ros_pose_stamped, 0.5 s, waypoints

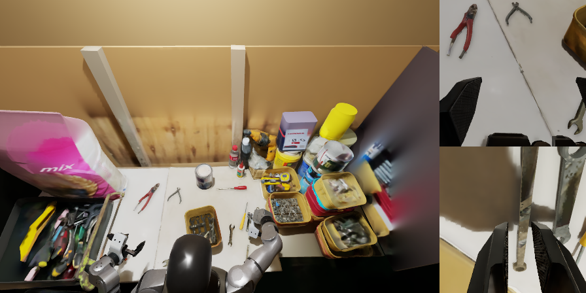R 312 -270 14, 20 -7 -98, 34 94 0, 18. L 160 291 187, 76 -27 -59, -31 -95 4, 82. Camera -50 -61 1051, 66 0 -75, 3 -100 2
right_pose: {position: {x: 0.3121, y: -0.2704, z: 0.0140}, orientation: {x: 0.170, y: 0.980, z: -0.016, w: 0.104}}
right_gripper: {position: 0.0178}
left_pose: {position: {x: 0.1600, y: 0.2906, z: 0.1873}, orientation: {x: 0.882, y: -0.130, z: 0.445, w: 0.089}}
left_gripper: {position: 0.0822}

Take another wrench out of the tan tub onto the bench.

right_pose: {position: {x: 0.3097, y: -0.2596, z: 0.0742}, orientation: {x: 0.136, y: 0.986, z: -0.031, w: 0.089}}
right_gripper: {position: 0.0186}
left_pose: {position: {x: 0.1600, y: 0.2908, z: 0.1874}, orientation: {x: 0.882, y: -0.130, z: 0.445, w: 0.088}}
